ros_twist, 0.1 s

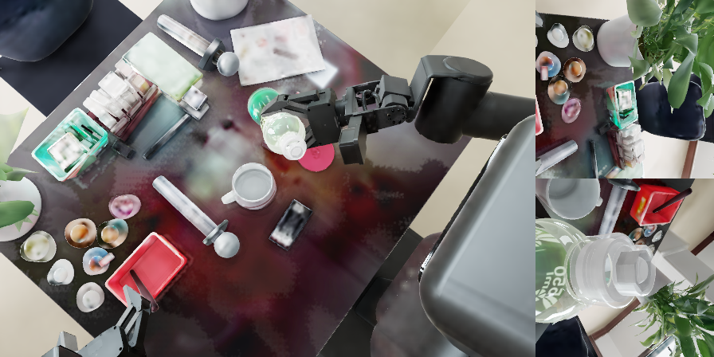R 329 -81 205, 66 65 -38, 67 -28 69, 68. L 361 325 247, 79 -23 -57, -26 -96 3, 107. Camera 202 97 870, 12 -15 -98, -79 -62 0

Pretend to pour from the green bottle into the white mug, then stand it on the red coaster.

right_twist: {linear: {x: -0.078, y: -0.064, z: 0.028}, angular: {x: 0.40, y: 0.60, z: -0.07}}
right_gripper: {position: 0.027}
left_twist: {linear: {x: 0.000, y: 0.000, z: 0.000}, angular: {x: 0.00, y: 0.00, z: 0.00}}
left_gripper: {position: 0.107}
